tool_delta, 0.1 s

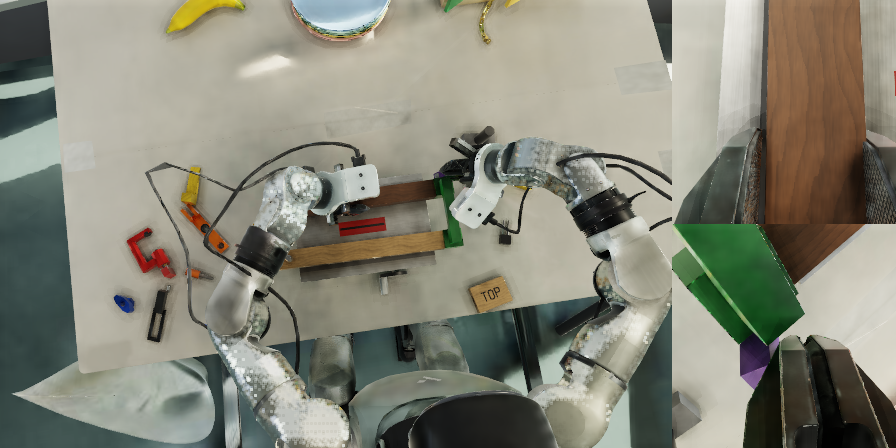R 181 716 203, -46 87 19, -81 -49 31, 0. L 47 755 163, 64 76 9, 14 0 -99, 30. Camera 833, 0 99 16, 100 0 0

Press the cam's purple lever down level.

R495492497500500500500 L500500500500500500470
